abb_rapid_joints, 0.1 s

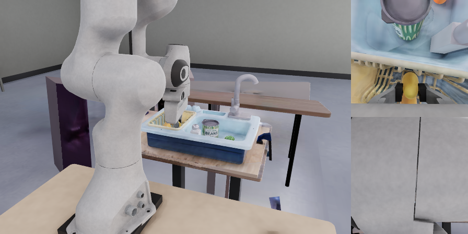R joints -7 6 7 -160 -3 165 129, 377 0 74, -1 0 -100, -99 -15 1, 24. Camera -474 -352 467, 85 36 -37, 39 -92 -1
MoveAbsJ [-7.3,5.9,6.7,-159.7,-3.0,165.3,128.8], vmax, fine, tool0;
g_MoveTo 24.4;

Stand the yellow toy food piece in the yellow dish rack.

MoveAbsJ [-7.3,5.2,6.8,-160.2,-3.0,165.1,128.8], vmax, fine, tool0;
g_MoveTo 20.3;
